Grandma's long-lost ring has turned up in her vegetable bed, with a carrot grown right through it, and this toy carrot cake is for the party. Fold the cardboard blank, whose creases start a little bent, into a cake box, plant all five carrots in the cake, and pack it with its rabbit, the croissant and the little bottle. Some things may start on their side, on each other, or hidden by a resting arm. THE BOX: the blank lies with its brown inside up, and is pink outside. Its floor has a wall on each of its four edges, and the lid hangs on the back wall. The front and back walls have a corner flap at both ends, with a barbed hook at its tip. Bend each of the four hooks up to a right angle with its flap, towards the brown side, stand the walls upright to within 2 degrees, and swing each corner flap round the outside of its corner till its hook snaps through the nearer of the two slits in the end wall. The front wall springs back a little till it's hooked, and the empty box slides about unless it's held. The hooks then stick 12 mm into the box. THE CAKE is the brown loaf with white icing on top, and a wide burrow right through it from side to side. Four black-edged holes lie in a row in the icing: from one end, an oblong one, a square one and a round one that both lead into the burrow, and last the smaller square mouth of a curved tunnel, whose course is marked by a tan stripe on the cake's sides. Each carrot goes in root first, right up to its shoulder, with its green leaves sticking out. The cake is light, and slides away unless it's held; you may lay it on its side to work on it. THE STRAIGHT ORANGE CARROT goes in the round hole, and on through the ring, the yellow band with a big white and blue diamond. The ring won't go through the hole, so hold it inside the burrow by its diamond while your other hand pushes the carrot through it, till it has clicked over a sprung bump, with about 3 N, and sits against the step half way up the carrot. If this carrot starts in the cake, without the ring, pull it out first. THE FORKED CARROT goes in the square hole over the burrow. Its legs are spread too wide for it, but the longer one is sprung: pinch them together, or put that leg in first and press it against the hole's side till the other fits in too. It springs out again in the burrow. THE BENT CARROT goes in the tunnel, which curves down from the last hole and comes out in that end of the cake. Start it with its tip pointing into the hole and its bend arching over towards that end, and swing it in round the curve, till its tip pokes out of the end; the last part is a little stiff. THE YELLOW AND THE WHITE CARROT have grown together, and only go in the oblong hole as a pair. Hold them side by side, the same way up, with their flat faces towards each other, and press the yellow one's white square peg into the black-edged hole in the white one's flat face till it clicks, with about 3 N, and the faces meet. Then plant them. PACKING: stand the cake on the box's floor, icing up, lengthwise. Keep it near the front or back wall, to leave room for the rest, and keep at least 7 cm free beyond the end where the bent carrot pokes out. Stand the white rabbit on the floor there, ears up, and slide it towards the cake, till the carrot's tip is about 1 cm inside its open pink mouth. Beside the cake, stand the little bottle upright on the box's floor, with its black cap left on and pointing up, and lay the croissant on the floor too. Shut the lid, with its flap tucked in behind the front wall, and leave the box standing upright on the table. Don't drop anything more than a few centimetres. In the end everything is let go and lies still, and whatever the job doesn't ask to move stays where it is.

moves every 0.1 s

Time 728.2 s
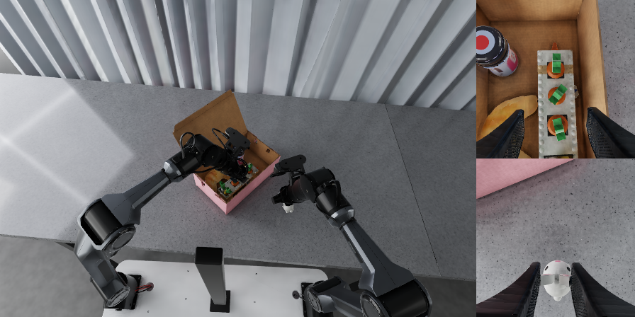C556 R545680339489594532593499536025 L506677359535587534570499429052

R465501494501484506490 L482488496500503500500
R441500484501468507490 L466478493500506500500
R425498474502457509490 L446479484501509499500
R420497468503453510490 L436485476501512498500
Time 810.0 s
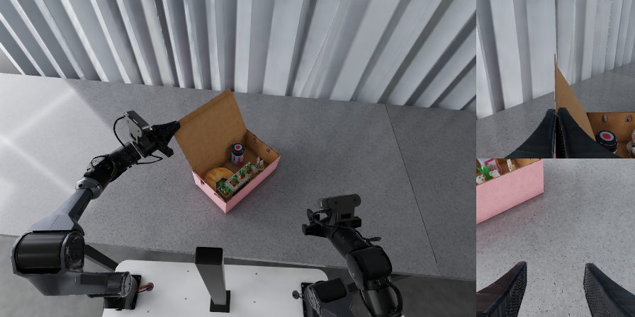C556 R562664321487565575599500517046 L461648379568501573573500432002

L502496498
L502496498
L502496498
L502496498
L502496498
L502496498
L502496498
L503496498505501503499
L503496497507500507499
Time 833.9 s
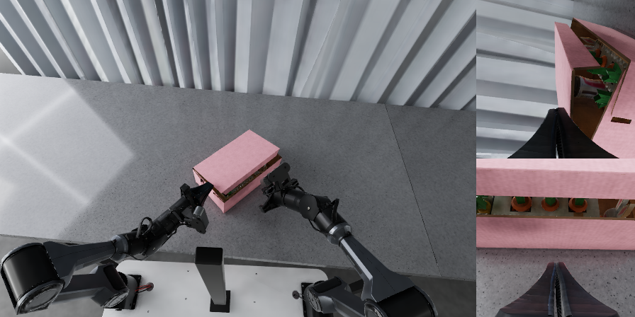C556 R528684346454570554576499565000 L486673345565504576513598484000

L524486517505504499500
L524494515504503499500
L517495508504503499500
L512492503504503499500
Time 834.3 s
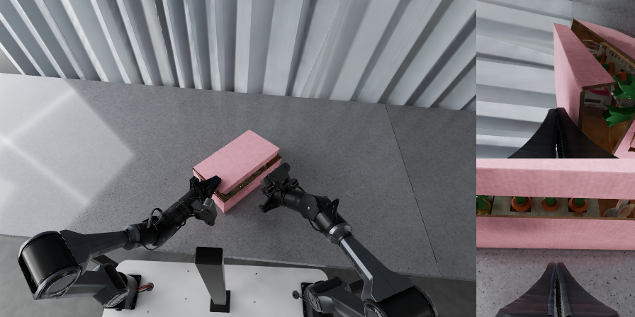C556 R528684346454570554576499565000 L491674350565506576512598483000

L508489500505503498500
L507489499505503498500
L506490498505503498500
L506489498505503498500
L506489498505503498500
L506489497505503498500
L507489497505503498500
L507489498505503498500
L506489498505503498500
L506489498505503498500
L506489498505503498500
L506489498505503498500
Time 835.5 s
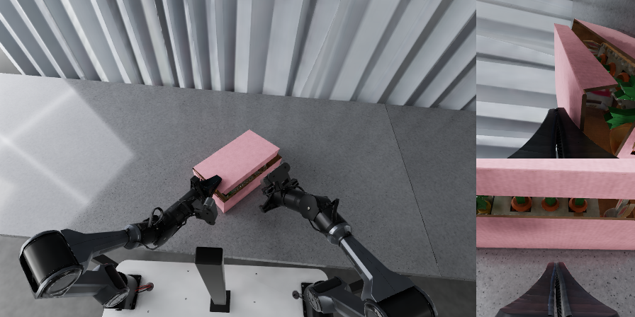C556 R528684346454570554576499565000 L492674350565506576512598483000

L506489498505503498500
L506490498504503498500
L504492498503502499500
L502496499
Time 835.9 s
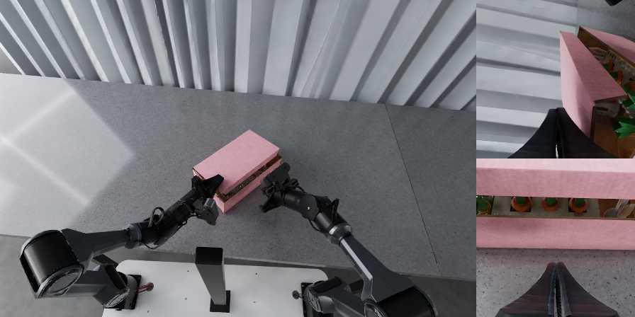C556 R528684346454570554576499565000 L493672349567503574513598485000

L501498500
L501497500
L501497500
L500498500
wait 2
L496498503497500497500
L493497506493500495500
L484496514482500489500
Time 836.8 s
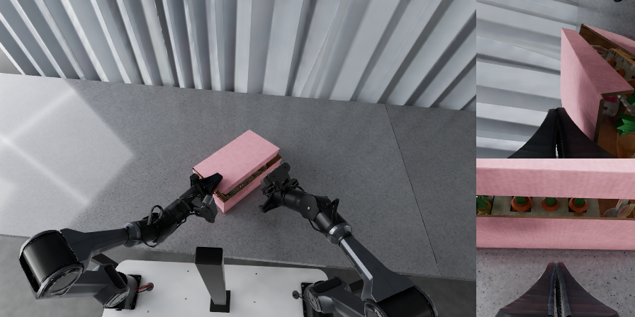C556 R528684346454570554576499565000 L492671351567504575516597480000

L476495519474501485500
R499500500 L470495525468501481500
R498500499 L468498527465501481500
R490501496 L467502530463500480500
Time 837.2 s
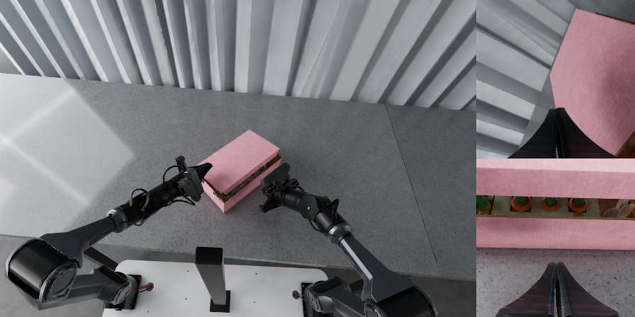C556 R528685346454570554576500565000 L483670360569516571534579449000

R483502492 L466506532463500480500
R474504488 L469516532462499480500
R469505487501499501500 L472522530461499480500
R468505488 L479531523461497479500
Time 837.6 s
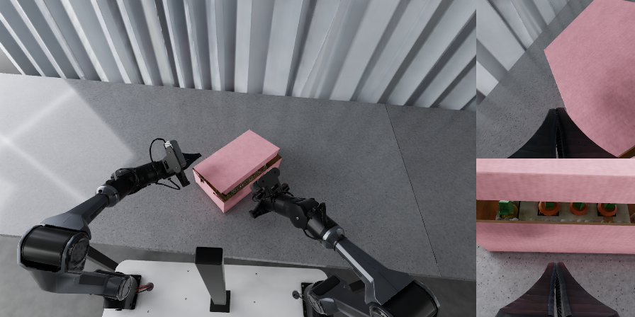C556 R519685341453571553575501566000 L474675370574530560545544422000

R469506489 L485537517461496479500
R478505494 L490535512468495482500
R486503498 L494529509475495485500
R492501502503499500500 L495515508486494491500
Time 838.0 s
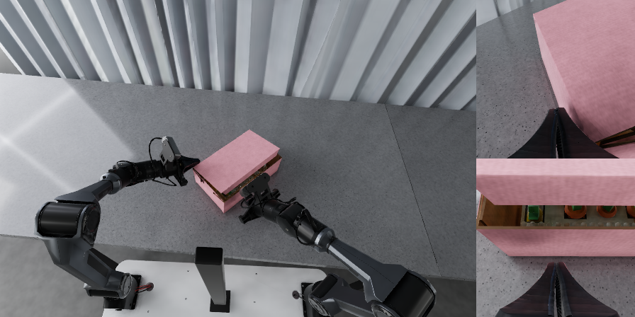C556 R514687338454571553576502565000 L473687371580537548550505413000

R494500503503498500500 L495504508494494495500
R495500503503498500500 L495497508499494498500
R495500503503498499500 L495496508500494499500
R496500503503498500500 L494496508500494499500
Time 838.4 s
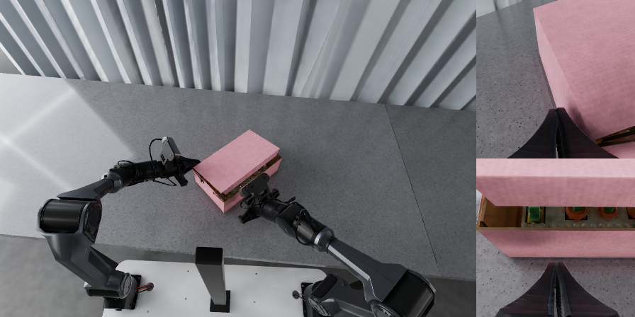C556 R513687339454571553576501565000 L473687371580537547550500413000

R496500503503498500500 L494497507500494499500
R496500503503498500500 L494497507501495499500
R496499503503498500500 L494497508501495499500
R496499503503499500500 L495497508501494499500
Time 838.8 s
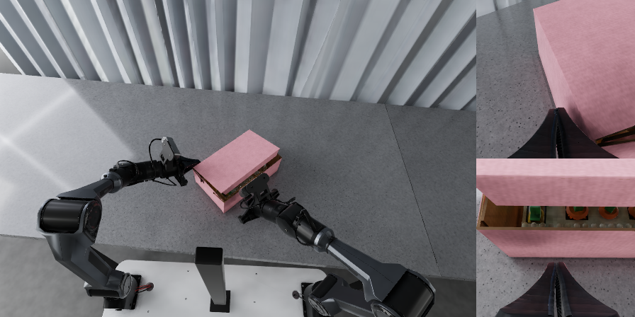C556 R513687338453571553576501565000 L473687371581537546550500413000

R496499503 L495497507501494500500
R496499503 L494497508501494500500
R496499503503498499500 L494497508501494500500
R496499503503498499500 L494497508501494500500
